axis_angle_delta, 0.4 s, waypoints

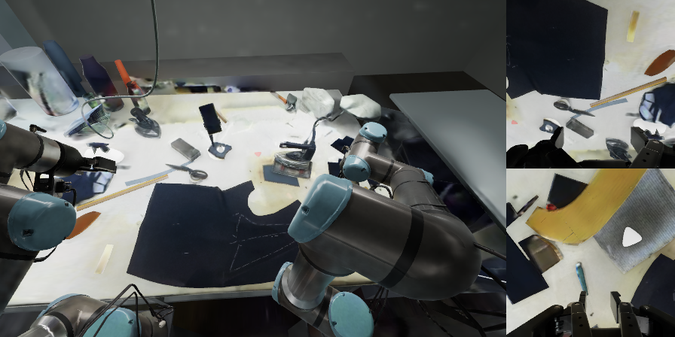R 479 -441 154, 10 5 -99, -79 61 -5, 36. L 373 369 432, 49 1 -87, 0 100 1, 88. Camera -51 -59 907, 65 -3 -76, -6 -100 -1

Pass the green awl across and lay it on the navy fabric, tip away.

right position: 3.1 -2.4 -10.1; rotation: -0.24 0.31 0.92 16.9; gripper: 3.6
